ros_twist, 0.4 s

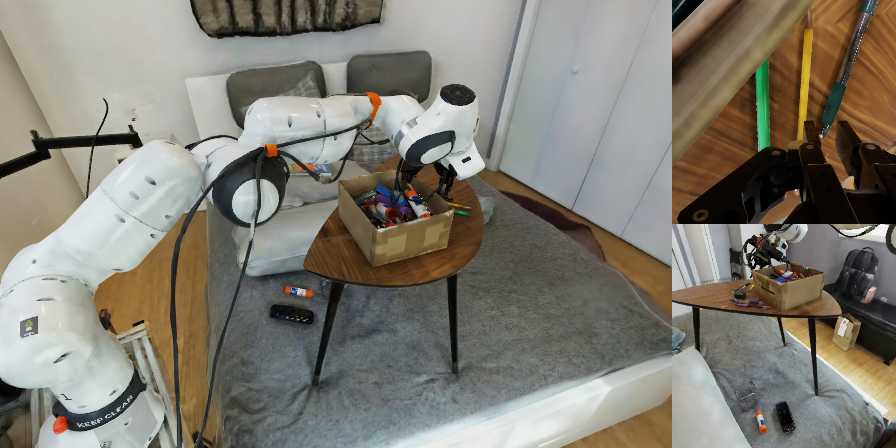R 880 -15 47, 40 23 -89, 76 46 46, 14. Camera 138 -533 552, 47 66 -58, 81 -58 -1

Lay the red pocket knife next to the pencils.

twist: {linear: {x: -0.104, y: 0.022, z: 0.167}, angular: {x: -0.10, y: -0.01, z: 0.37}}
gripper: {position: 0.015}
